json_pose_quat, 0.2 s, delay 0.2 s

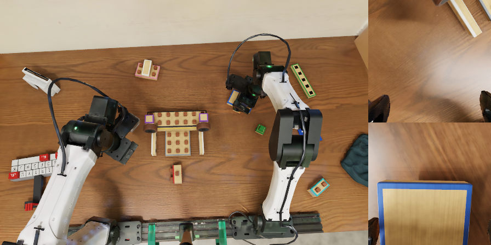R 465 -234 43, 15 23 -96, 87 -49 3, 92. L 261 194 182, 20 -4 -98, -58 -81 -9, 81. Camera 48 -5 911, 35 0 -94, -4 -100 -1
{"right": {"position": [0.465, -0.234, 0.043], "rotation": [0.059, -0.853, -0.504, -0.125], "gripper": 0.092}, "left": {"position": [0.261, 0.194, 0.182], "rotation": [0.014, -0.946, 0.309, -0.101], "gripper": 0.081}}

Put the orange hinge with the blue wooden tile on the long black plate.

{"right": {"position": [0.456, -0.232, 0.024], "rotation": [0.068, -0.857, -0.499, -0.110], "gripper": 0.093}}
